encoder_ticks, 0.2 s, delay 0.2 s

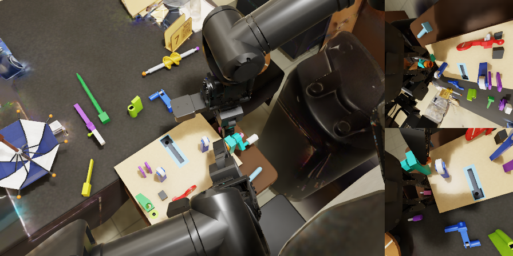R joints 93 -162 -64 -89 -87 62 -6, 383 -94 4, 2 -4 -100, 95 -30 3, 28. L joints -52 34 -101 -134 -150 -71 -34, 318 -42 70, 61 -45 -66, 74 1 67, 23. Camera 134 182 787, 35 -24 -91, -58 -82 0
3109,209,1318,1031,1060,2757,1980,28,1453,2434,899,520,338,1244,1657,23

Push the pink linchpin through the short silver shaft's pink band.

3108,208,1318,1031,1061,2756,1978,0,1453,2434,899,520,338,1244,1657,0
